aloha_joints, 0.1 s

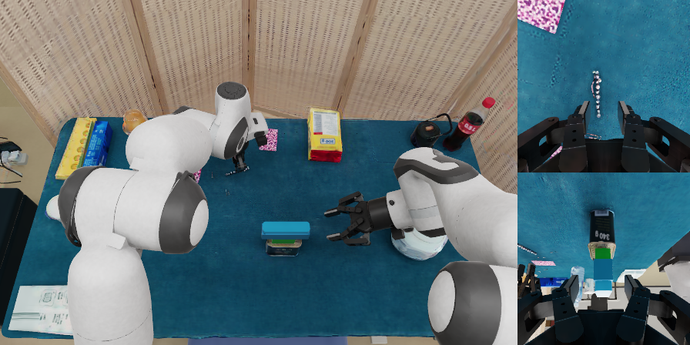R joints -7 1 -4 -148 59 112 -12, 388 -152 172, -5 82 -57, -100 -6 1, 54. L joints -4 32 -9 -109 6 140 9, 615 109 75, -1 -2 -100, -94 -34 1, 32. Camera 7 41 1109, 49 0 -87, 4 -100 2
[-0.063, 0.562, -0.161, -1.894, 0.109, 2.441, 0.149, 0.38, -0.120, 0.013, -0.076, -2.579, 1.030, 1.958, -0.203, 0.63]

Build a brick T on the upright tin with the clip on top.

[-0.073, 0.599, -0.145, -1.861, 0.122, 2.450, 0.131, 0.38, -0.120, 0.013, -0.076, -2.579, 1.030, 1.958, -0.203, 0.63]
